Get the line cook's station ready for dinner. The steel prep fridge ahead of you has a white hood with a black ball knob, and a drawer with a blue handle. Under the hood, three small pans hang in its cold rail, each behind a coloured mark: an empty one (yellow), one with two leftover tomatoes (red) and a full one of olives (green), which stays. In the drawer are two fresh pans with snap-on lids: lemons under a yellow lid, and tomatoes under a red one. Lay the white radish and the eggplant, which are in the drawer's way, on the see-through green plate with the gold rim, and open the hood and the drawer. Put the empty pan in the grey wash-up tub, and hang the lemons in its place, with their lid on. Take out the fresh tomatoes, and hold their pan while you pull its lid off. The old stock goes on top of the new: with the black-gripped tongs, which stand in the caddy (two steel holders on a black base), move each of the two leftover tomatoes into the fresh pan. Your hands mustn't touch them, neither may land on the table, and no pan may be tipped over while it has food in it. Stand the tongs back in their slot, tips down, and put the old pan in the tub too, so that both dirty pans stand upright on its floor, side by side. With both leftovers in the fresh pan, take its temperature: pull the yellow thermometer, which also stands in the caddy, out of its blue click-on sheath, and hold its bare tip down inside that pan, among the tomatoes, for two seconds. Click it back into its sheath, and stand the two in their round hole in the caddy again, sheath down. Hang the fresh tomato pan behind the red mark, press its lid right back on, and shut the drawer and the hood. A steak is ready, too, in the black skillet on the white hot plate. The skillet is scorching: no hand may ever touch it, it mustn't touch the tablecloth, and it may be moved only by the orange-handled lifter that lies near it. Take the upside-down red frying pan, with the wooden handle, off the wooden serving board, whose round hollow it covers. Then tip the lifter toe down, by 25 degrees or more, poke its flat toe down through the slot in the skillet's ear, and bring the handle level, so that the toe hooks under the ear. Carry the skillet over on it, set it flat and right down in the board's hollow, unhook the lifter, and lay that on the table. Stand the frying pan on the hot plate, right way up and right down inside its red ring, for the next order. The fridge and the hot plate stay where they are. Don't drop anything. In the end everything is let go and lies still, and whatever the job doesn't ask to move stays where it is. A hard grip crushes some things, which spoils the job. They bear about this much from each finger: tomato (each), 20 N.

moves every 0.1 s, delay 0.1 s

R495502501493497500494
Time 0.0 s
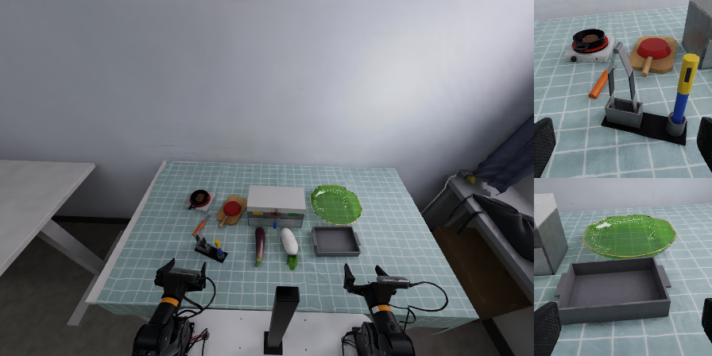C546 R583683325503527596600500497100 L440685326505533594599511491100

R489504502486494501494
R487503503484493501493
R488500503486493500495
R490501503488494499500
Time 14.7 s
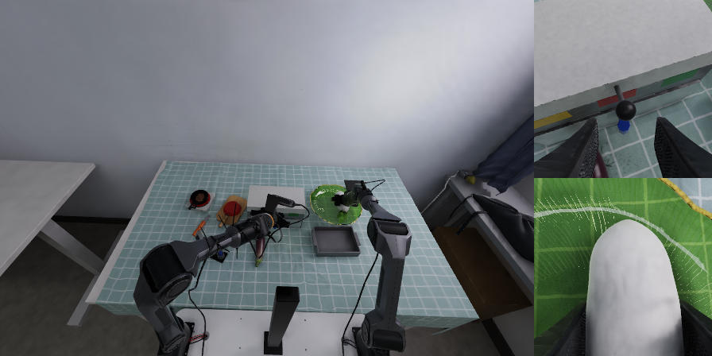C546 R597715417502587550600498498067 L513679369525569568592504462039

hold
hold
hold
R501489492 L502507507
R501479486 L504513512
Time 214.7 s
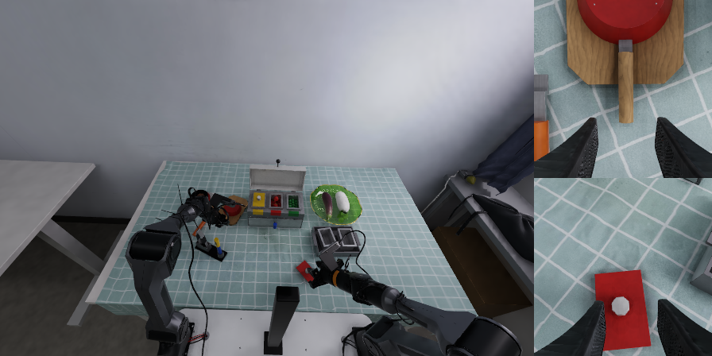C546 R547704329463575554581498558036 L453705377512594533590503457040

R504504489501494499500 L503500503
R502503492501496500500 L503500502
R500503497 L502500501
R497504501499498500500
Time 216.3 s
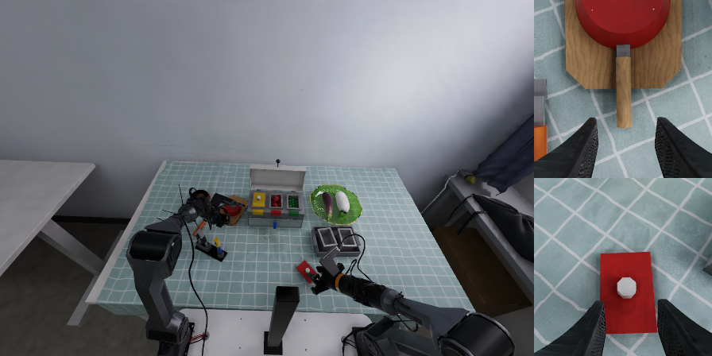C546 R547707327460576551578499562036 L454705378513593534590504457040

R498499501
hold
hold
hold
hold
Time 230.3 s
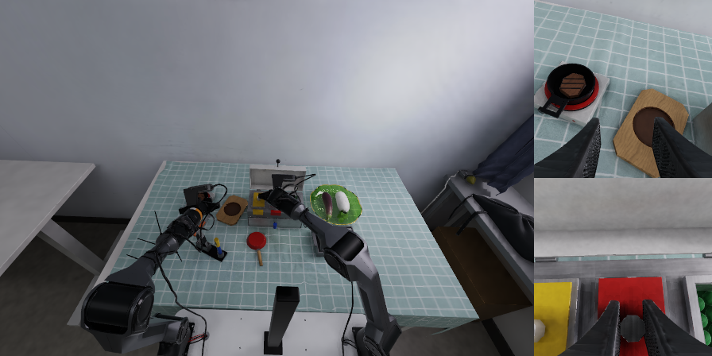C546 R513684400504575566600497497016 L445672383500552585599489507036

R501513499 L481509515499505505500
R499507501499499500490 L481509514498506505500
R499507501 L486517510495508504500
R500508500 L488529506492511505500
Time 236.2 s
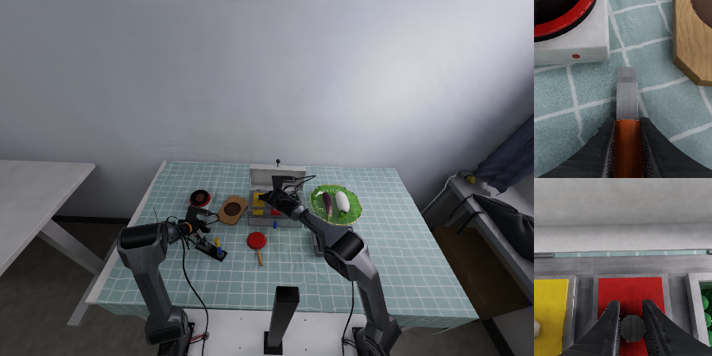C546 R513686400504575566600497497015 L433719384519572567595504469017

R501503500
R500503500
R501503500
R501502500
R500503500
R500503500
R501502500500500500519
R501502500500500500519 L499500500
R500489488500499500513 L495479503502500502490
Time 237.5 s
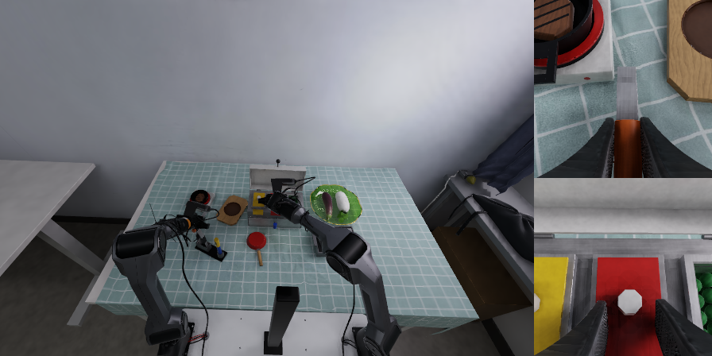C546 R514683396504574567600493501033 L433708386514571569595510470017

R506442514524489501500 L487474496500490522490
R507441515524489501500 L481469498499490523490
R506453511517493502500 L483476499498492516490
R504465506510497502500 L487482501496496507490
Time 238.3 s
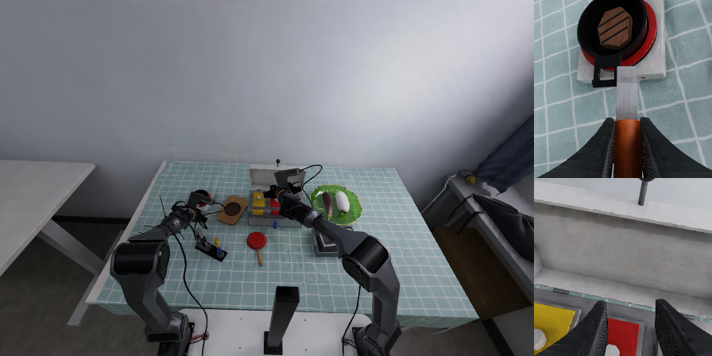C546 R516665404492548588597485517033 L424696386484578560590537476017

R510440513524489500500 L482486493479498489490
R504456521517493501500 L485498493483497487490
R499471526511496502500 L491504493487497487490
R497481527506499502500 L494504494490498489490
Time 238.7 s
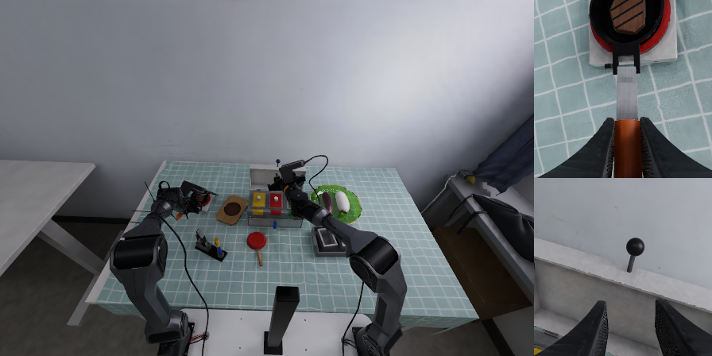C546 R517656411483532593595480524033 L419692384491590543593522472017

R497487525504500502500 L495502496493498491490
R499486517504500502500 L496500497495499493490
R501483509503500503500 L493501497494497489490
R502480503503500503500 L492503497493496485490
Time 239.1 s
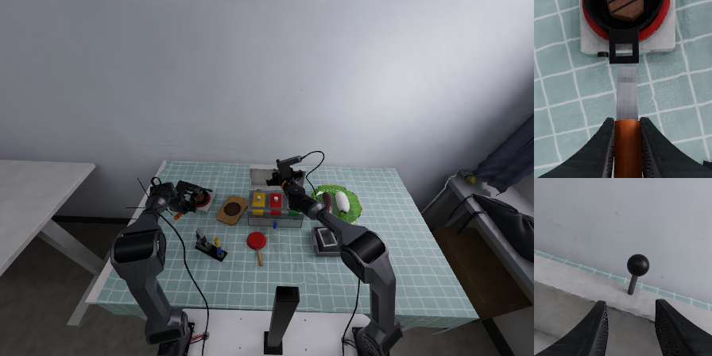C546 R515658417482531593595480525033 L418693384499593537596512473017

R503478501504501502500 L493503497494497487490
R503478501504501502500 L498503500495499492490
R503479501503501503500 L501502503496500497490
R504479501503501503500 L503502505497500499490
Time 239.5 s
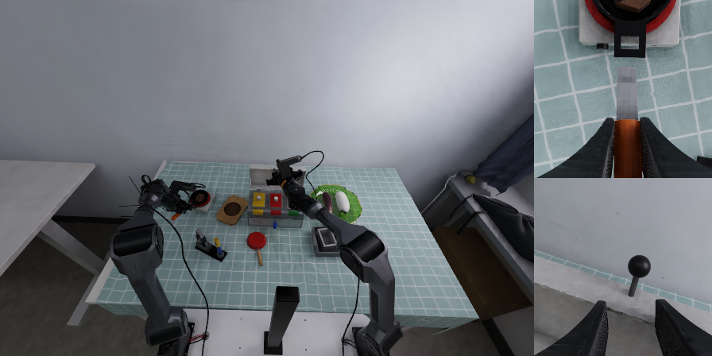C546 R515657418482531593595480525033 L415695384507595531597501475017

R504482500503501502500 L504502505497500500490
R504486499 L503502505496500501490
R503488499 L502501503496500501490
R502492500
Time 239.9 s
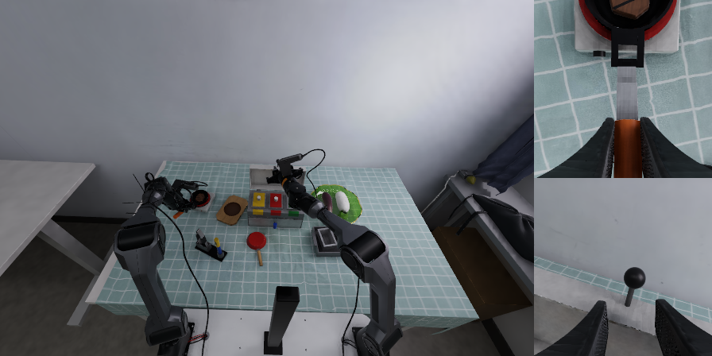C546 R515654418482529594595481524033 L417696387506596529597501475017

R501496500 L501499498
R501498500 L500498498
L500498498
L500498498
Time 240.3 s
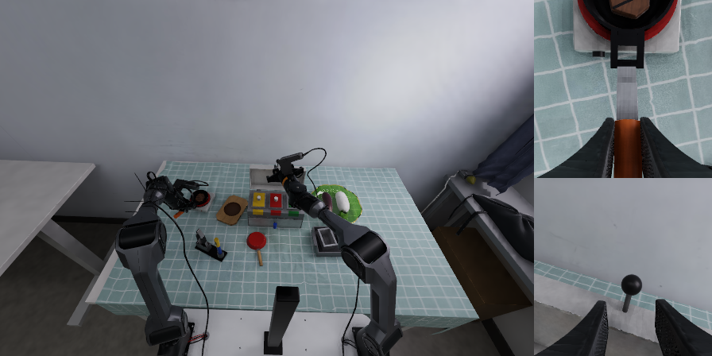C546 R516653418482528594595481524033 L417696386506596528597501475017

hold
hold
hold
hold
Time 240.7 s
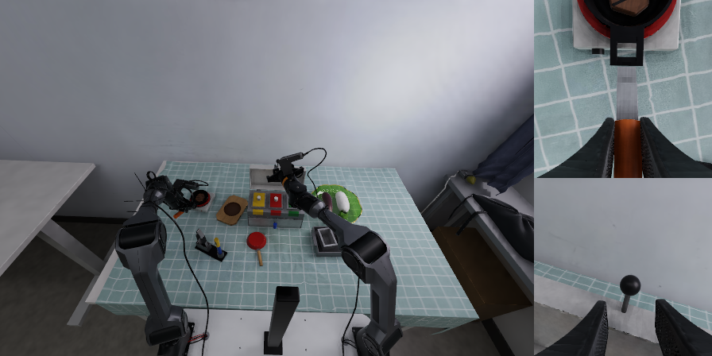C546 R516653418482528594595481524033 L417696386506596527597501475017

R499499505 L501502503498500501490
R497497510 L502506505496501501490
R496500515 L502507506495501501490
R496509516 L502506504496500501490
R496516514 L501504502497500501490
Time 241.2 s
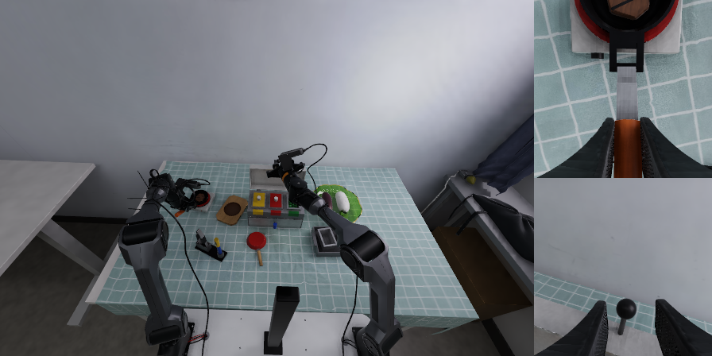C546 R515649422482525595596481523033 L417697388505597523597501474017

R496517512 L501503502
R496514509 L501503501498500501490
R495513508 L501503502497500501490
R495512509 L501504503497501501490
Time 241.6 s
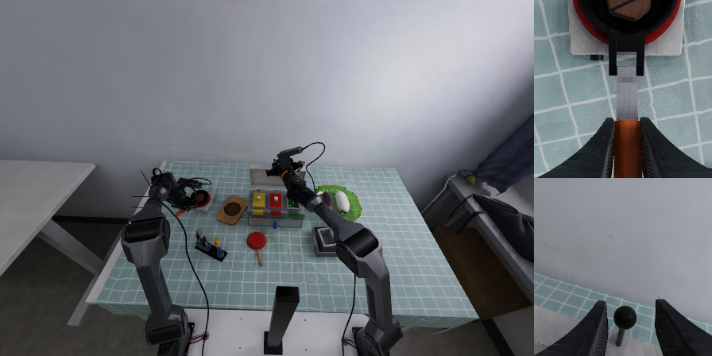C546 R515650424483526595596481523033 L417698389504598522597502474017

R496513509 L501504503497501501490
R497513508 L501504502
R497512506 L501503501498500501490
R497511504 L500502501
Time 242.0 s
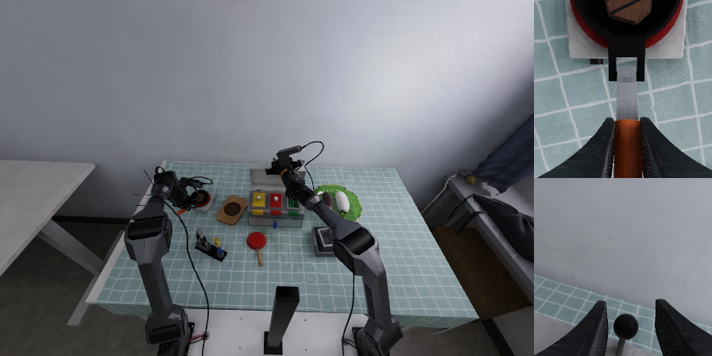C546 R515651427483526595596481523033 L418698390503598519596503473017

R498511503
R498511502
R498511502
R499510502499500499494
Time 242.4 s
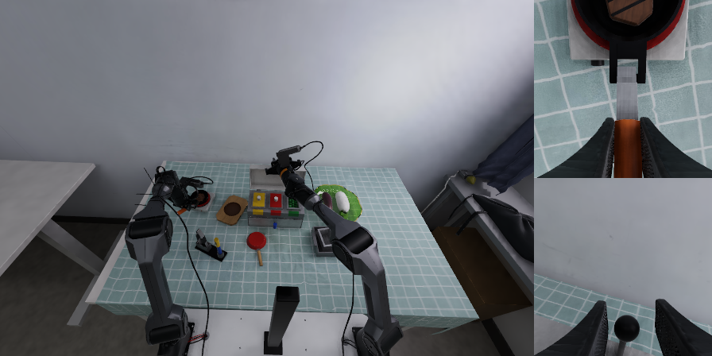C546 R514653427483527595595481523033 L418699390502598519596503474017

R499506501499500500494
R500502500500500500487
R500500500500500500487
R500500500500500500487
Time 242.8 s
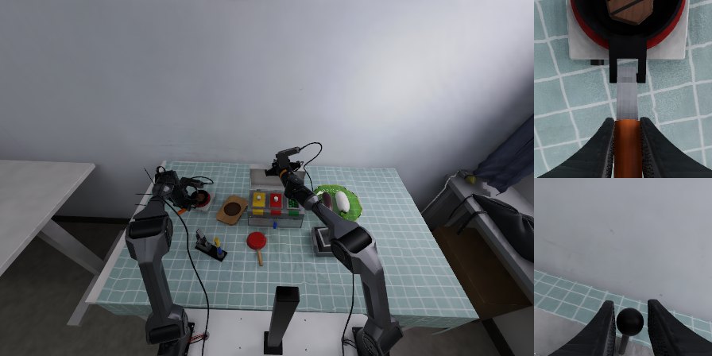C546 R514654427482528594595481523018 L418699390502598519596503474017

R501499500500500500490
R501499500500500500494
R501499500500500500494
R501500500500500500494
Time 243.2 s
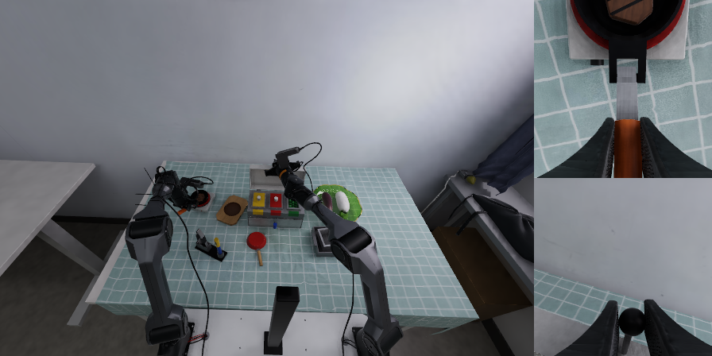C546 R514654427482528594595481523018 L418699390502598519596503474017

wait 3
R499497492498499500490 L501502502
R497495483496499501490 L502503504498500500490
R498495471494499500490 L502504506
R497496462492499500490 L502504506498500500490
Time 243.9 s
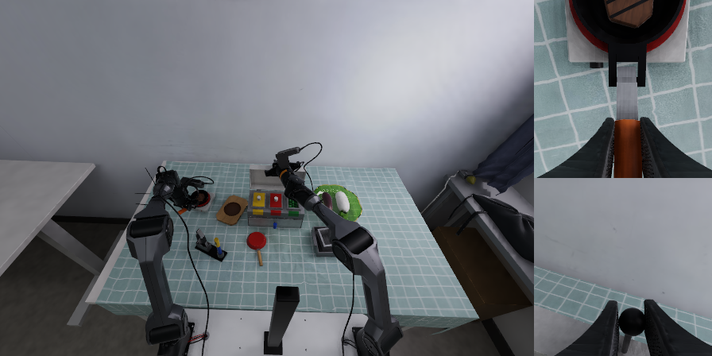C546 R514653424482531593595482525018 L418700391502598517596503473017

R497500457490499500490 L502504506498500501490
R497504456490500500490 L502503506
R497509456489500500490 L502503504498500501490
R498513456489500500490 L501502503
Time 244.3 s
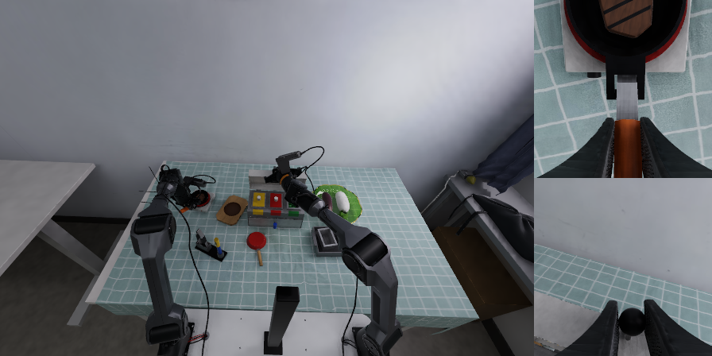C546 R513653411481540590595485526018 L419701393501599515596503473017

R497517457489500500490 L500501502506500498490
R497521457489500500490 L499499501513499496490
R497526459489500500490 L498500501517499496490
R498530461488500500490 L496498503519499497490
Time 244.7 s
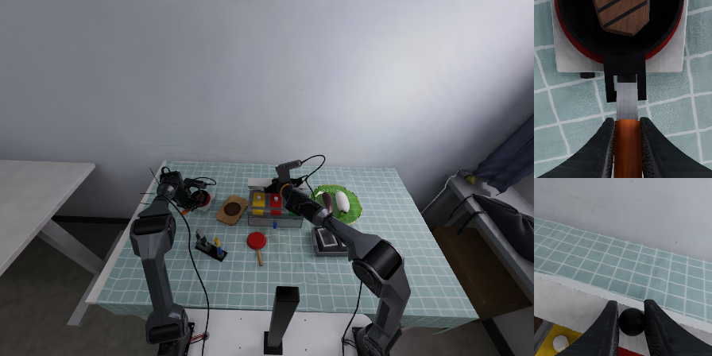C546 R512658398481549585595488528018 L420703392504598521596502474017

R498533463488500499490 L495498503519499497490
R498537465488500499490 L495498503519499497490
R498540468488500499490 L494498502519498498490
R498543470488500499490 L494498502519498498490
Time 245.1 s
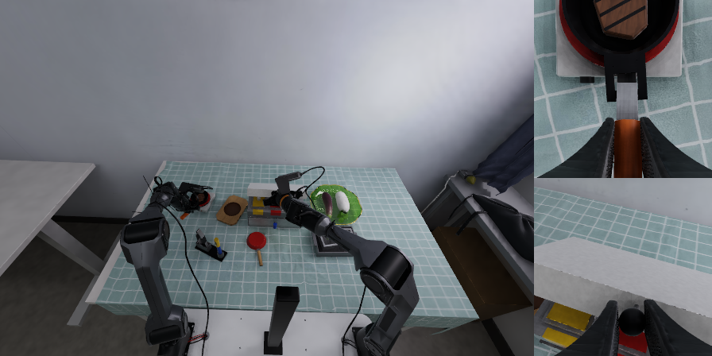C546 R512667387481558579595492529018 L420705392509592538597502474017

R498545474488500499490 L493498501518498499490
R499545477489500499490 L492499500518498499490
R500534485492500499490 L493498500513498500490
R500530489493500499490 L492498499512498500490
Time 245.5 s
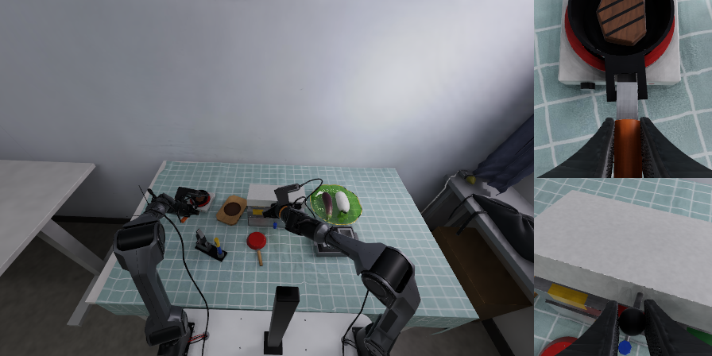C546 R512678380481566573595495529018 L420706392512584553596503474017

R501529492493501499490 L492500498512497499490
R501525494494501499490 L492499498510498500490
R501523495495501499490 L493501497511498499490
R501523496495501499490 L495504496512498497490
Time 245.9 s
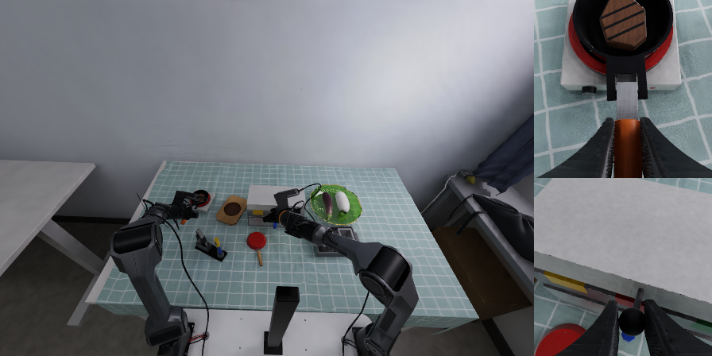C546 R512682379481568570595496530018 L420707392514577562597503475017

R501519496496501499490 L497499498509500499490
R501516497497500499490 L498495500505500500490
R501512498 L500493501
R501511498 L500493500
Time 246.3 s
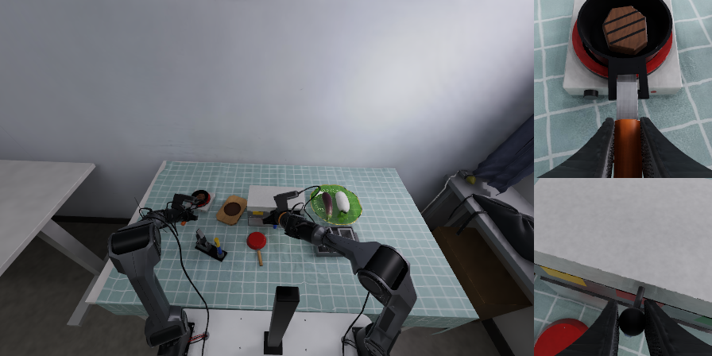C546 R512684378481570569595497530018 L419708392515572567597503475017

R501510498 L498490500
R501510498 L498487501
R501508499 L497485501
R501508499 L497485501
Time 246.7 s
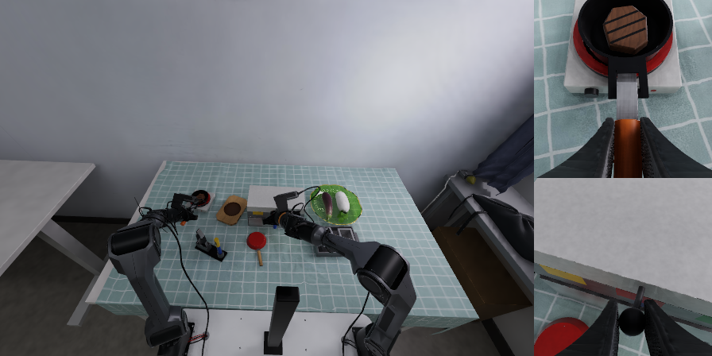C546 R512685378481570569595497530018 L419707392515573567597503475017

R501507499 L498488501
R501507499 L499489502
R501507499 L498489502
R501508499 L498489502
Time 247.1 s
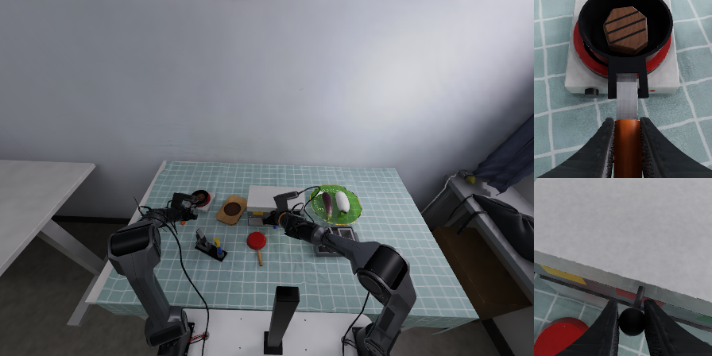C546 R512685378481570569595497530018 L419706391515573566597503475017

R501508499 L499490502
R501507499 L498492502
R501507499 L498495501
R501508499 L499497501
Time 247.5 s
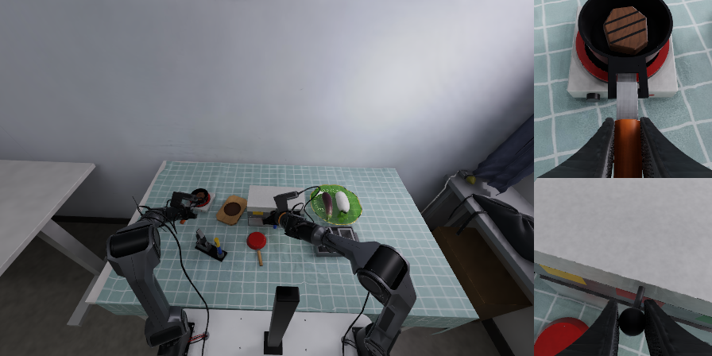C546 R512685378481570569595497530018 L419704392515572568597503475017

R501508499
R501507499
R501508499
R501508499
R501507499498500499519
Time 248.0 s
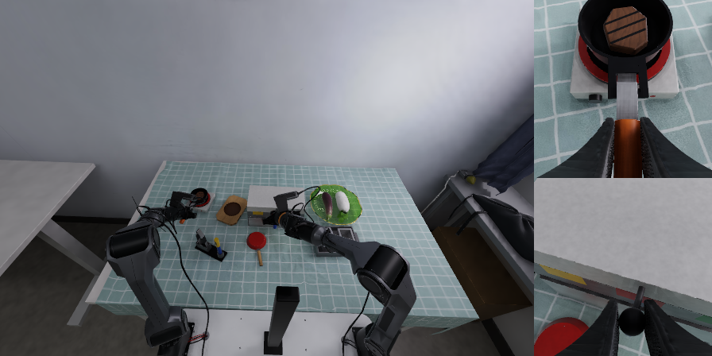C546 R512685378481570569595497530018 L419704392515572568597504475017

R501507499498500499519
R501507499498500499512
R499502498
R498498498
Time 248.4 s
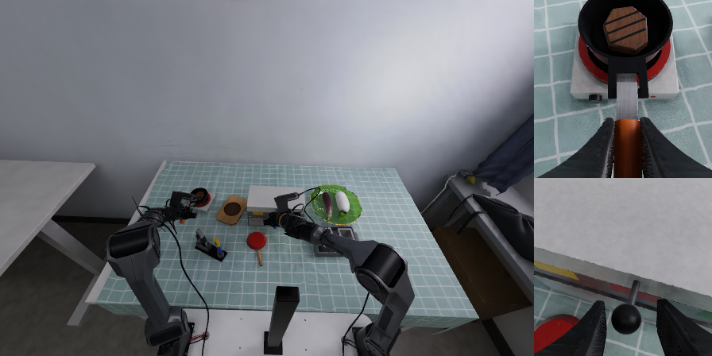C546 R513688378482572567596497528035 L419704392515572568597503475017

R498497499
R501487488 L508497499500507501490
R504477478 L517495499500513501490
R506472474 L521494498499515501490
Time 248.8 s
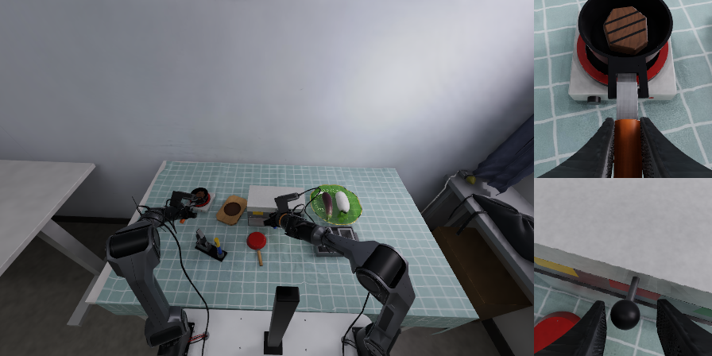C546 R514686375483572567596496529035 L420703392518571568596503471017

R498486471500500501500 L525495496498519501490
R491505468497501500500 L528496496498521501490
R491511475497502500500 L524498496498517501490
R491513476497502500500 L526500495498518501490
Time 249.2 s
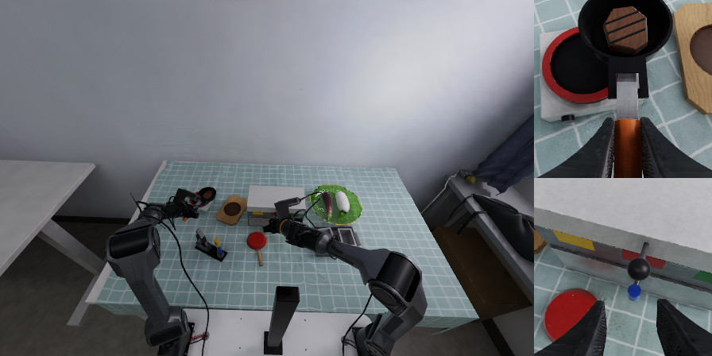C546 R511685366483574565596497529035 L427700392531572563588504452017

R489517474497502499500 L528502495498520501490
R492514480 L523504496498516501490
R491517477497502499500 L525507495497518501490
R490521473497502498500 L527509494497520501490
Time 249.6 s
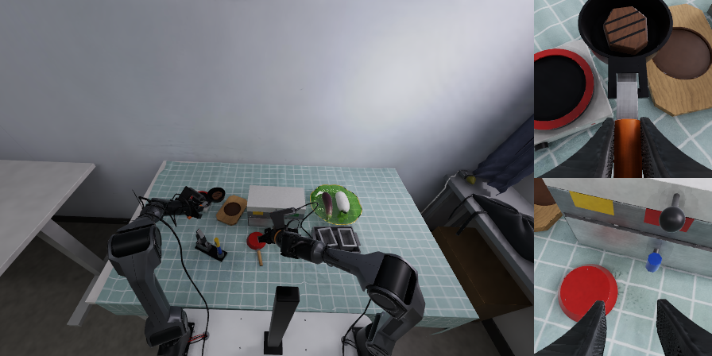C546 R508690358484576563596498527035 L434698391541572557578505438017

R492517479498502498500 L522510495497516501490
R491519477497502498500 L525511494497518501490
R490521474497502498500 L527512494497520502490
R493517479498502498500 L522511494497516501490
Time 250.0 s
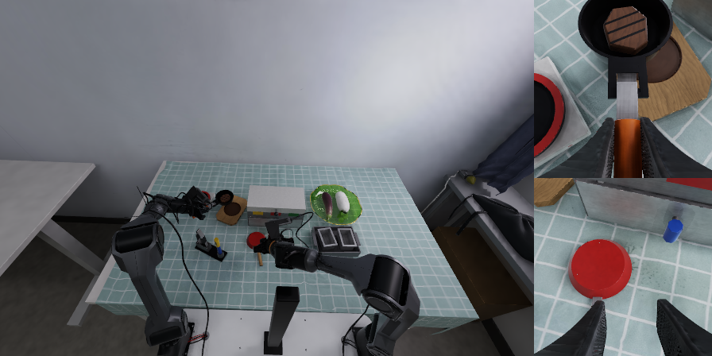C546 R504696350486579559597498525035 L441698390550572547565504424017

R492519476497502499500 L514519495497510501490
R491519476497502499500 L506527496497505501490
R493517480497502498500 L503526497498503501490
R493515481498501498500 L502520497
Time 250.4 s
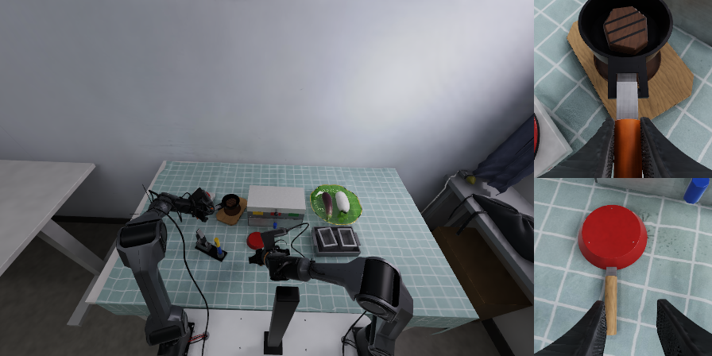C546 R501702342487582556597499524035 L444702389554573541557504418017

R494513482498501498500 L502514498
R495512484498502499500 L502511498
R495511486498502500500 L502510498
R496509488 L501511497
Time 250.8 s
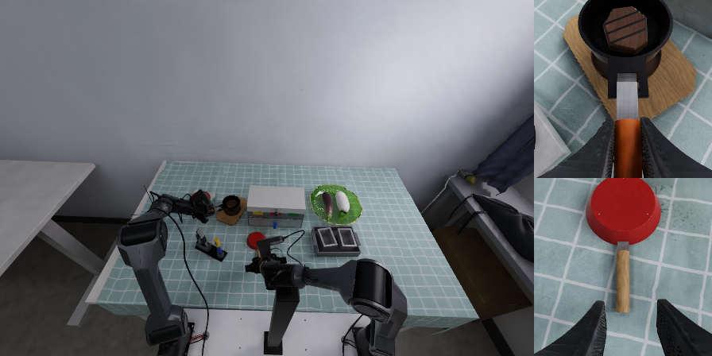C546 R499706337489583554597498524035 L444703389554573542556505418017

R497506491499502500500 L501511497
R499506496 L501509498
R500507501 L501505499
R500508503 L501502499
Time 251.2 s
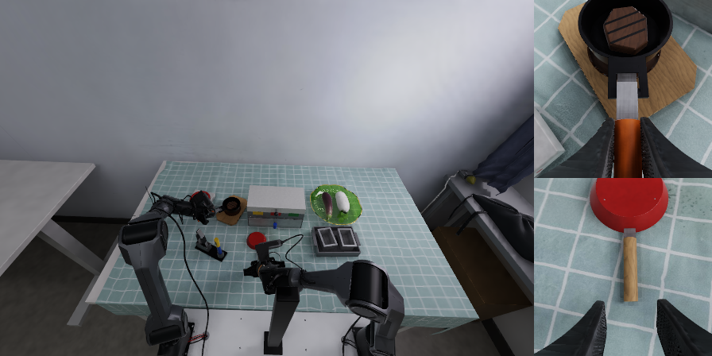C546 R498709335489584554597498523035 L444706389554574541557504418017

R499508504
R498506505
R498503505
R498501504
